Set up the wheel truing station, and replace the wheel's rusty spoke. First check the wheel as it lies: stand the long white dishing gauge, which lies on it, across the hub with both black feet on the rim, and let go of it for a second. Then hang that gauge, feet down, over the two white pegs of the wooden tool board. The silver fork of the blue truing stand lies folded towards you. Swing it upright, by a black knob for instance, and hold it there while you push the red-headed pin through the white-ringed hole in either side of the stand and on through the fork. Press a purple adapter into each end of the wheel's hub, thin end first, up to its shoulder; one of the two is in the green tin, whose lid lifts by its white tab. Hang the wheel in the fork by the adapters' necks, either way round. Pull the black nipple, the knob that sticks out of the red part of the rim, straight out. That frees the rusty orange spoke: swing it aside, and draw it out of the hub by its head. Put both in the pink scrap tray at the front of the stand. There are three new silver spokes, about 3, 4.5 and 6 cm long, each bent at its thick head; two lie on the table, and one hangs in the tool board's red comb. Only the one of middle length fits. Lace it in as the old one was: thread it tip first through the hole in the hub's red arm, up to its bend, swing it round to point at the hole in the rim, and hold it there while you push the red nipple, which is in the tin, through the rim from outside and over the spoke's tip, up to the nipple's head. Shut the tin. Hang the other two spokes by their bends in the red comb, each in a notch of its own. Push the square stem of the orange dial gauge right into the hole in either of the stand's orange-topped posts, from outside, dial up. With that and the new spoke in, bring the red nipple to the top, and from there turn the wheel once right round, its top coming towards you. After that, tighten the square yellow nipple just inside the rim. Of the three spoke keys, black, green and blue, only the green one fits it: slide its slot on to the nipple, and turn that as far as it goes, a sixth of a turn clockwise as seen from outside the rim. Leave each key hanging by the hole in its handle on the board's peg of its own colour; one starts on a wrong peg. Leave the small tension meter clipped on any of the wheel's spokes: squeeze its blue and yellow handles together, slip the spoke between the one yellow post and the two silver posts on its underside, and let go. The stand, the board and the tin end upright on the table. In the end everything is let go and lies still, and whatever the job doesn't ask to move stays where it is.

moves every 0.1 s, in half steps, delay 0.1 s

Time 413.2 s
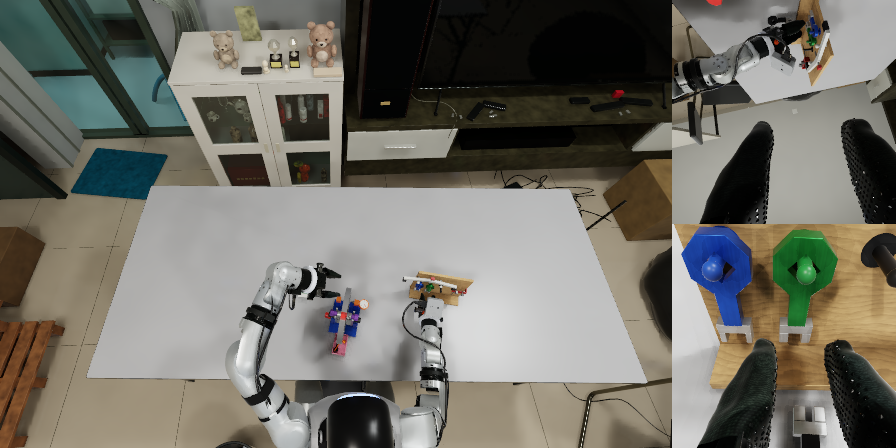C561 R580783340516536592599499483026e566757254 L504711323572569509505482598035e457683276

R496494470482500506500
R502502474478500505500
R504508474476502505500
R506512473474502505500
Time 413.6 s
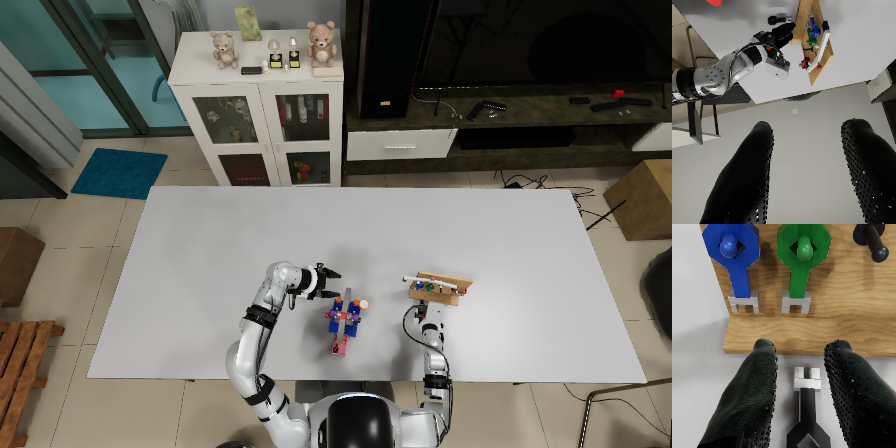C561 R579782334515546587599499483026e568756250 L504711323572569509505482598035e457683276

R504508482485502505500
R505506487487500505504
R503504488487500503500
R503504484485500505500
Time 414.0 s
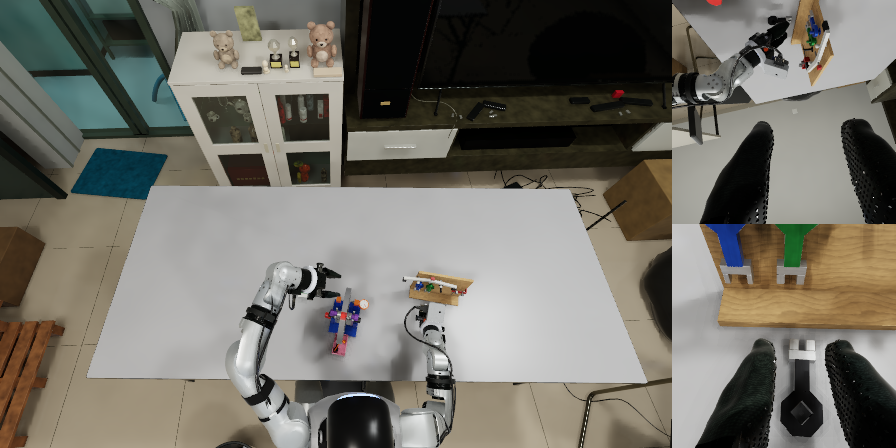C561 R579785331514556582599500483028e570756250 L504711323572569509505482598035e457683276

R504506482485502505500
R506504483485502505500
R505502489489502502500
R503498495
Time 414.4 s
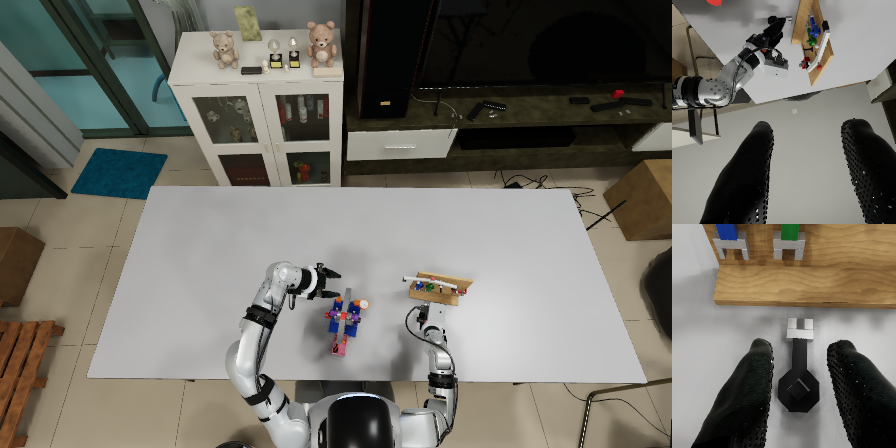C561 R580786328513563576599500483029e570755251 L504711323572569509505482598035e457683276

R502496498
R502496500
R502496500
R502496500
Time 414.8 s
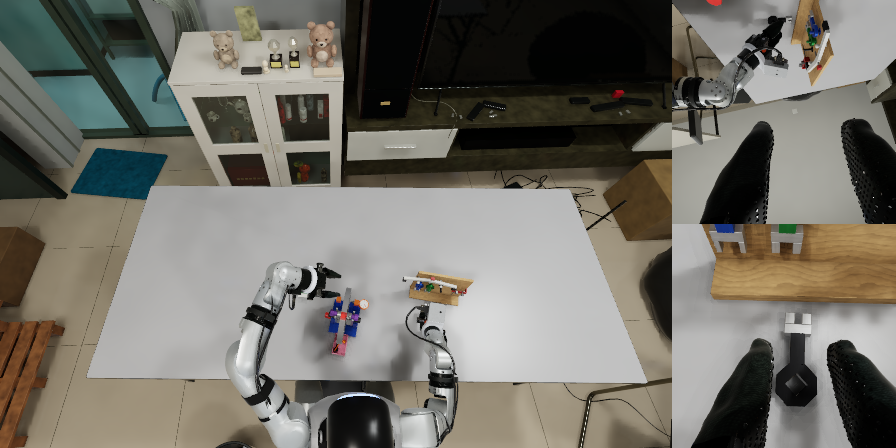C561 R580786328514565575598499483029e571755252 L504711323572569509505482598035e457683276

R502496500
hold
hold
hold
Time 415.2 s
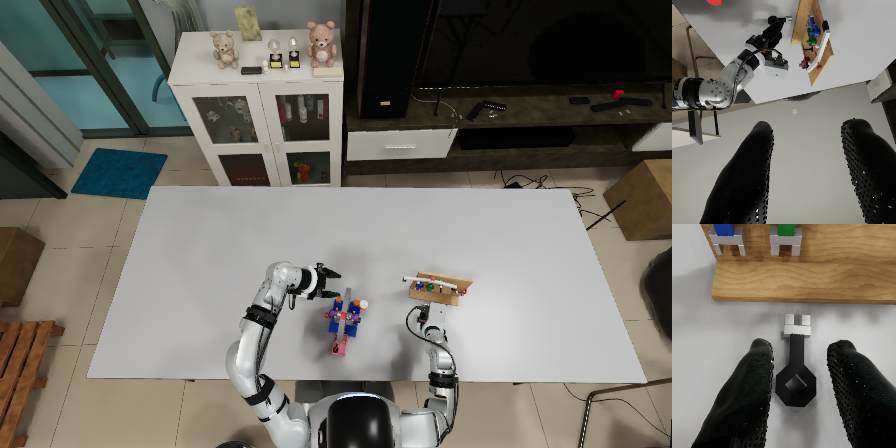C561 R580786328513564575598500482029e571755252 L504711323572569509505482598035e457683276

hold
R504510511500504500500
R506516520500506500500
R507524522500508500500
R504522509
R503520507
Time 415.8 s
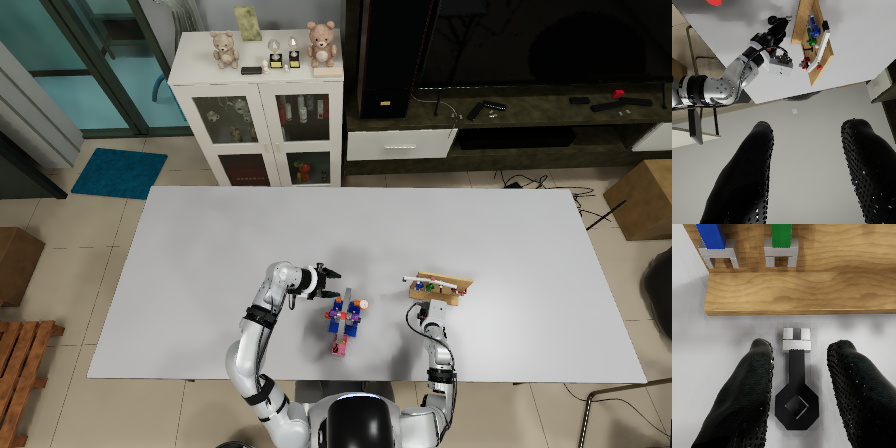C561 R581787331515564575598501479029e570755254 L504711323572569509505482598035e457683276

R502516509
R502518511498502500500
R498514508
R498516508
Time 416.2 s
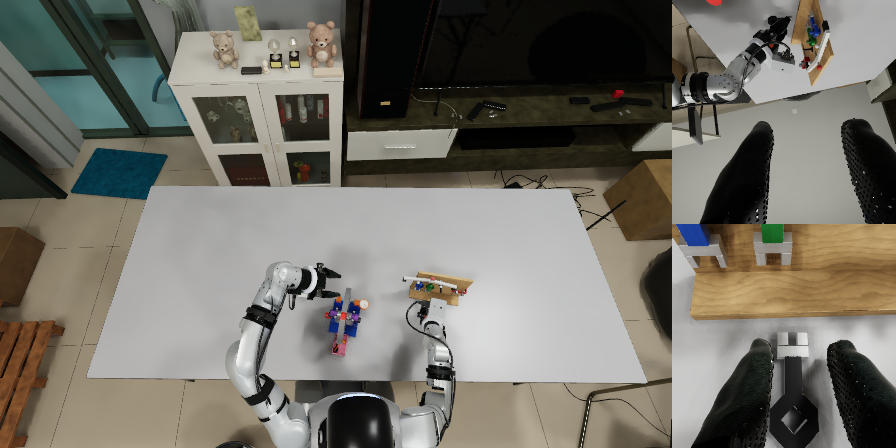C561 R582790332517564575597501477029e569754256 L504711323572569509505482598035e457683276

R498516508
R498516510
R497512505500498500471
R498508502500498500471
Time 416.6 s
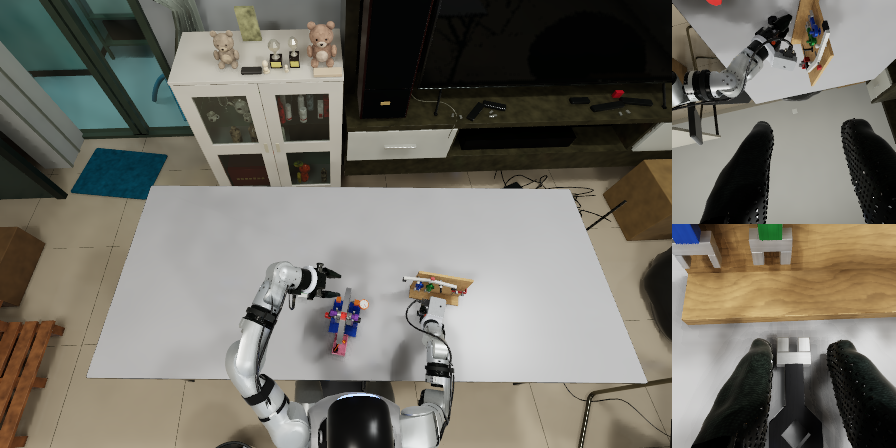C561 R582791334517564575597501477024e569754257 L504711323572569509505482598035e457683276

R496506501498498500482
R496506499498498498482
R496506499498498498482
R497506497
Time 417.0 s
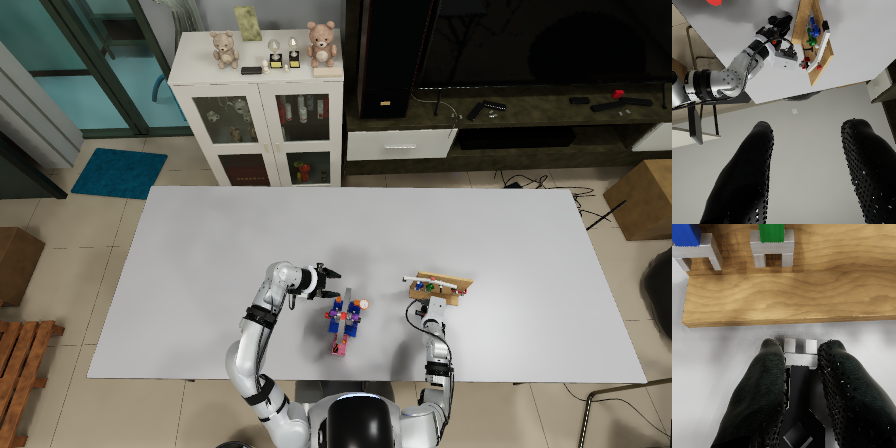C561 R582791334517564575597501477019e569754258 L504711323572569509505482598035e457683276

R497506497
R498506498
R498506498
R498506498
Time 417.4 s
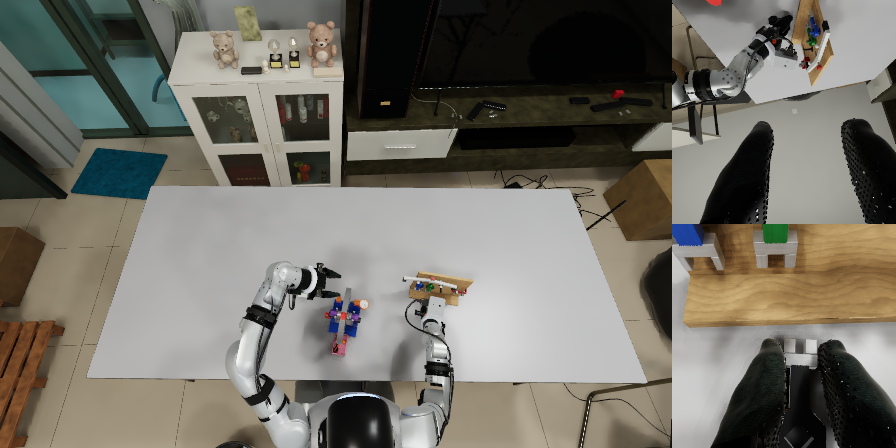C561 R582791335517564575598500478019e569754258 L504711323572569509505482598035e457683276

R498504498
R499504496
R499504496
R498504498
R498504498
R498504498
R498504498
R498504498
R498504498
hold
R500482500
R500462500
R523444487509508504490
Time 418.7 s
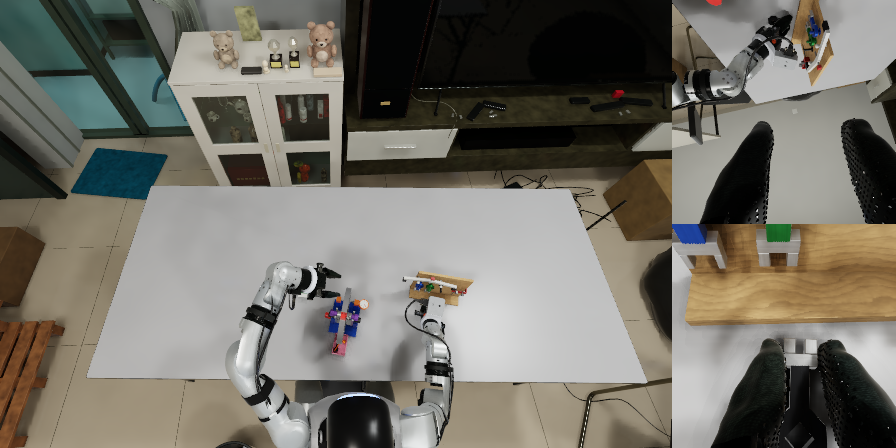C561 R581791334516565574598500478019e569754257 L504711323572569509505482598035e457683276

R552426479521516507490
R573424477531522509490
R575430478531524509490
R563444485527520506490
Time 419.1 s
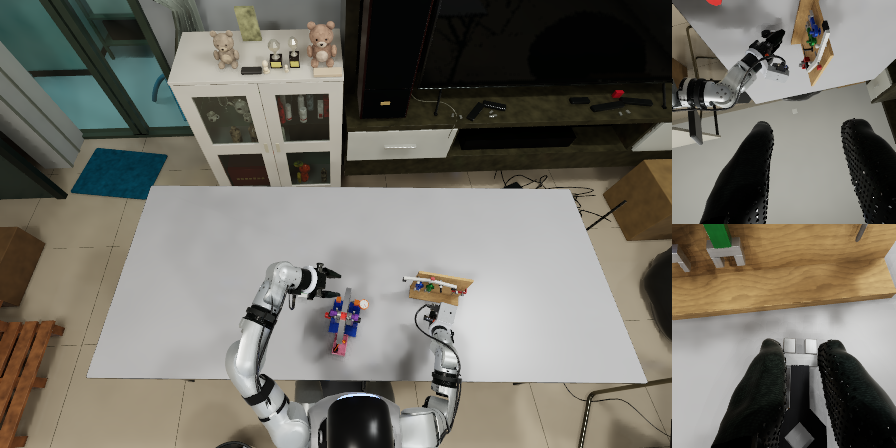C561 R589786327520563575595505470019e571755252 L504711323572569509505482598035e457683276

R567442486528524504490
R573444484528526504490
R565448486524524501490
R567450486524526501490
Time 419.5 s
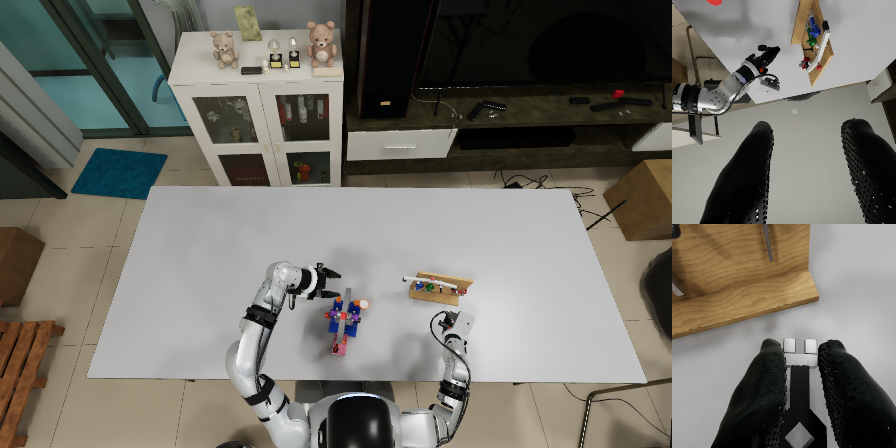C561 R599781322529557577590512457019e572755247 L504711323572569509505482598035e457683276

R573450484524532501490
R560458489520526500490
R557464492516530500490
R557468492516534500490
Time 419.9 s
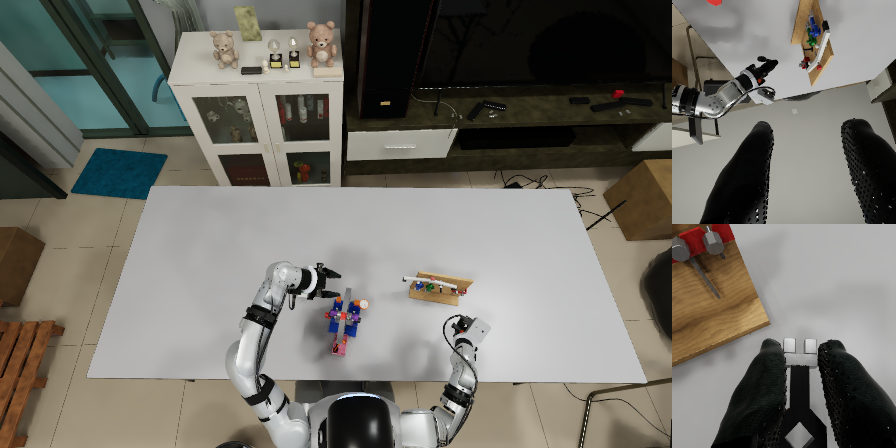C561 R608778318539552576582518446019e571755246 L504711323572569509505482598035e457683276

R556472498516540502490
R550476505514542503490
R535476508536552533490
R524480501558560562490
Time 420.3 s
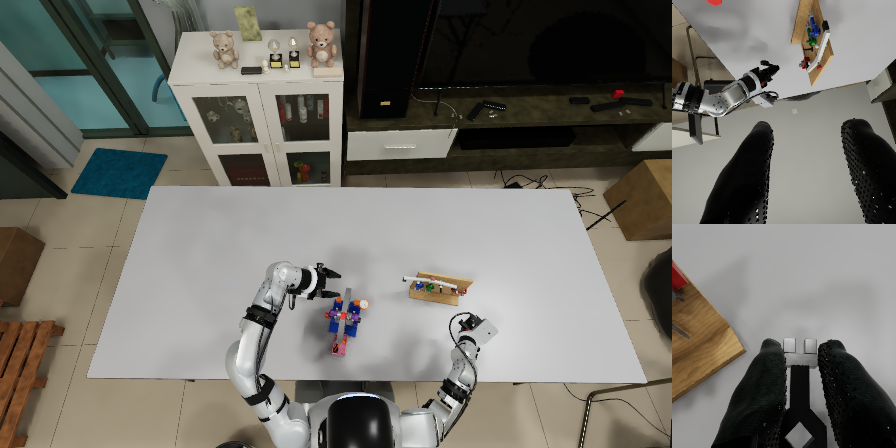C561 R615776318552550569567526430019e568757250 L504711323572569509505482598035e457683276

R517482498576564582490
R521476498579566585490
R521476497579568585490
R517482496579568587490
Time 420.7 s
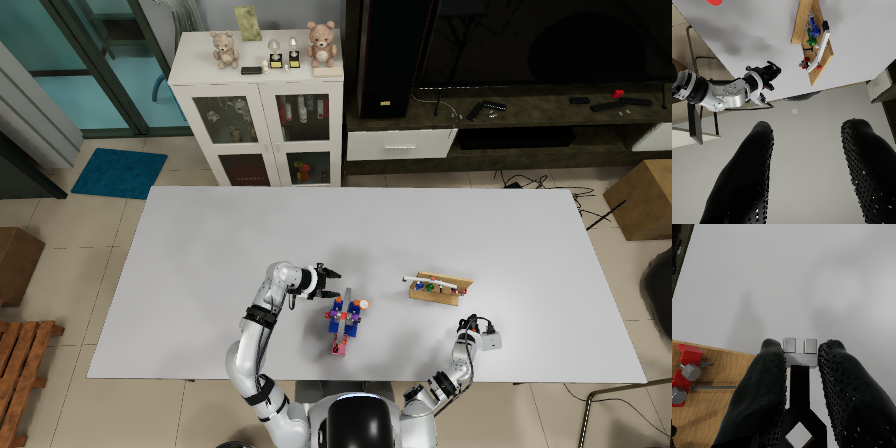C561 R615776319554550568515573434019e558758259 L504711323572569509505482598035e457683276

R518480494579568587490
R516484493580568590490
R515486495580568592490
R513490497578566591490
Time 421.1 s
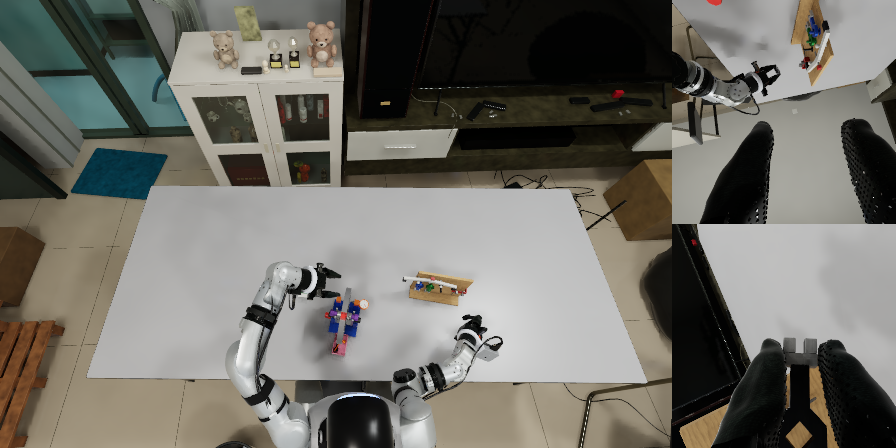C561 R615775319555549568451585479019e550756268 L504711323572569509505482598035e457683276

R489500514549550566490
R464510533518532541490
R454510543500516520490
R480496526497510505490e479478520 Le502500500
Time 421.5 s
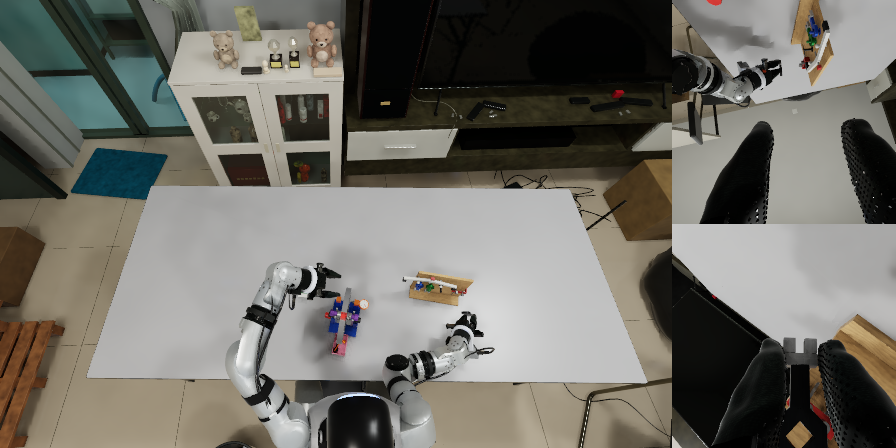C561 R611778322554553565422560515019e543750276 L504711323572569509505482598035e457683276

R474494533497506505490
R481490529e485478519 Le502500500
R469496536496504507490
R469496536497506505490
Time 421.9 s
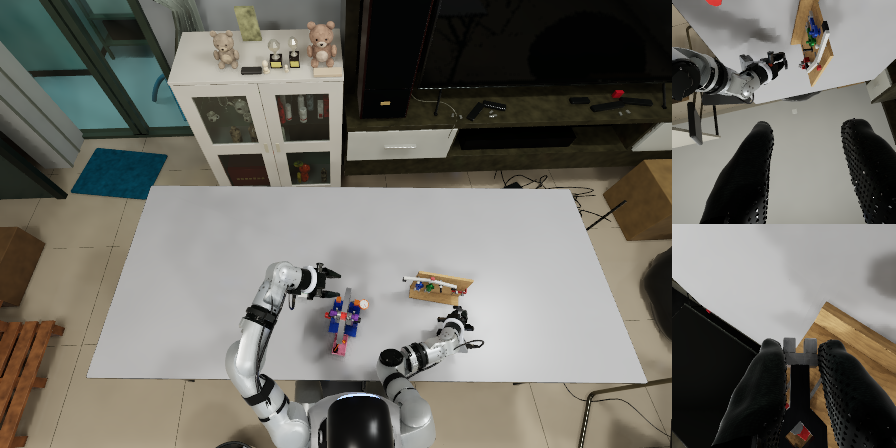C561 R605780326553558562419556516019e539747279 L504711323572569509505482598035e457683275

R472494535497504505490
R477492530497502503490
R479488530500502502490
R476486534500500502490
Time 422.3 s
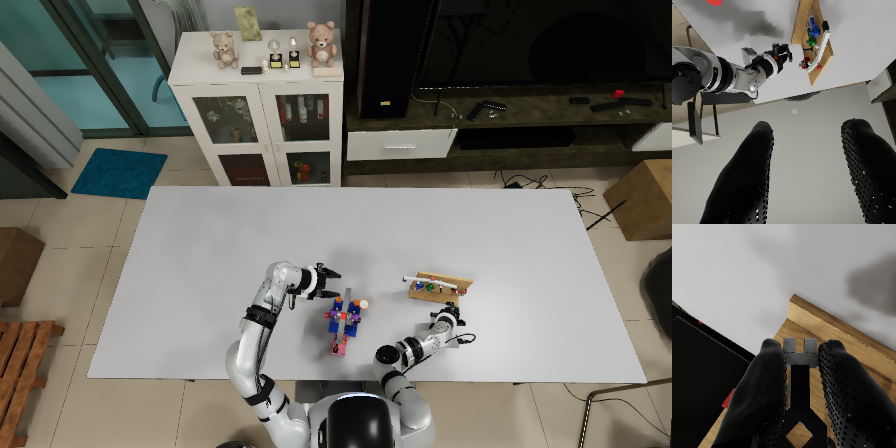C561 R600783329551563558417553516019e537744281 L504711323572569509505482598035e457683275

R481486531500500502490
R486484528
R488482526502500500490
R488480526
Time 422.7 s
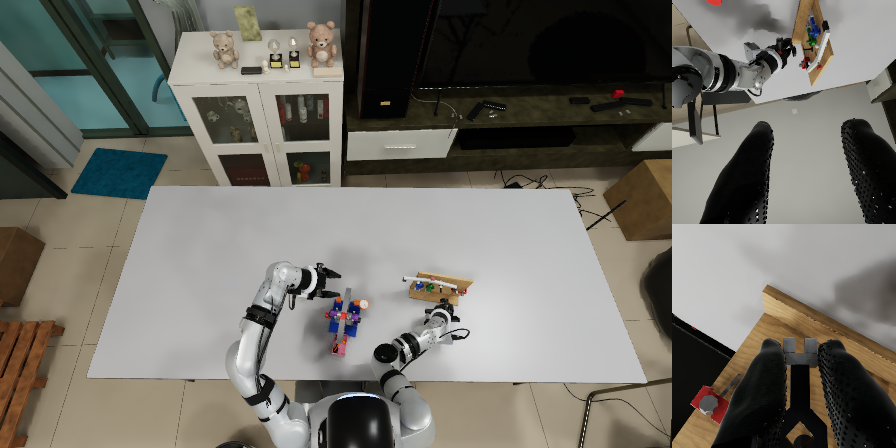C561 R596785332549566557415551515019e536743282 L504711323572569509505482598035e457683275

R490480526502500500490
R490480525
R493480523
R500476518
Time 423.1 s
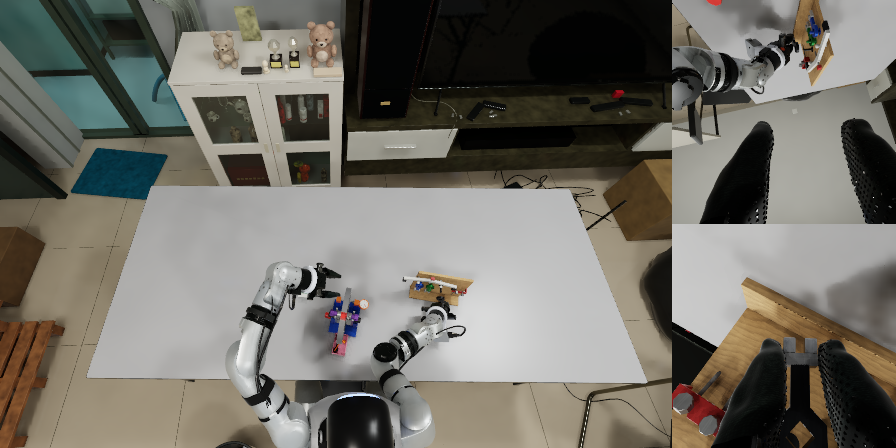C561 R594785334548568556414549514019e535742282 L504711323572569509505482598035e457683275

R500476516
R502474517
R502474517
R503474515
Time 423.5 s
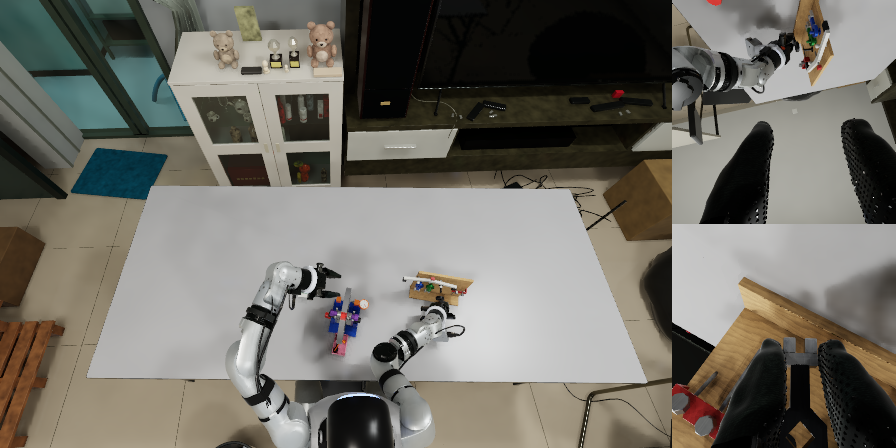C561 R593785334548568556414549514019e535742282 L504711323572569509505482598035e457683275

R503478513
R504484509
R503492505
R502496502
